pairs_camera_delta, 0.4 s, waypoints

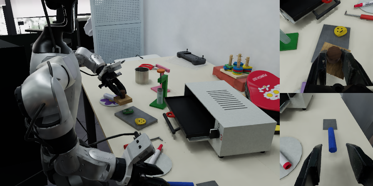R 53 202 611, 87 29 40, 27 40 -88, 39. L -68 0 996, 67 71 -22, -61 36 -70, 21. Camera 510, 0 -91 -42

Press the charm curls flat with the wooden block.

R: grip=+1 | L: position x=+30 y=+29 z=-38 rotation rx=-0.1 ry=-2.6 rz=+1.6 grip=-21
